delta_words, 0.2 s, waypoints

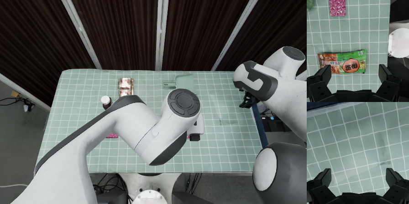R 452 728 357, 0 100 0, -22 0 -98, 85. L 68 631 148, 0 100 3, -2 3 -100, 73. Camera 888, 2 91 41, 100 -2 0

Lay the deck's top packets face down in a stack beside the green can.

R right 0 close 1 L left 7 down 2 near 9 tipnear 2 close 1
